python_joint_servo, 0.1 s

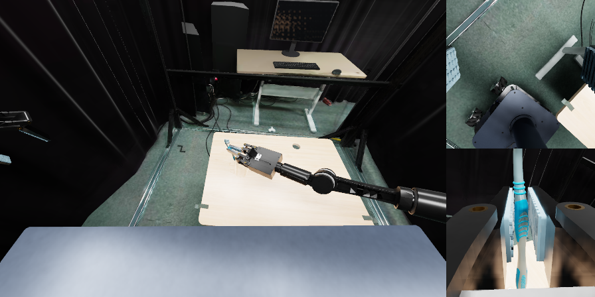R joints -38 29 -112 93 -10 -48, 525 -39 236, 61 75 -26, 79 -55 26, 10. L joints -52 -6 -113 78 -122 119, 355 491 447, 30 -1 -95, 62 -76 21, 84. Torso joints 162. Base. Camera 108 1 746, 64 0 -77, 0 -100 0
right.servo_j([-0.670, 0.498, -1.946, 1.619, -0.175, -0.837])
right.gripper.move(0.010)
left.servo_j([-0.903, -0.106, -1.968, 1.363, -2.135, 2.071])
left.gripper.move(0.084)
torso.move(0.162)
base.move(0.000, 0.000, 0.000)

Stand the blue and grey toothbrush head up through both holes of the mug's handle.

right.servo_j([-0.768, 0.560, -1.902, 1.650, -0.357, -0.797])
right.gripper.move(0.004)
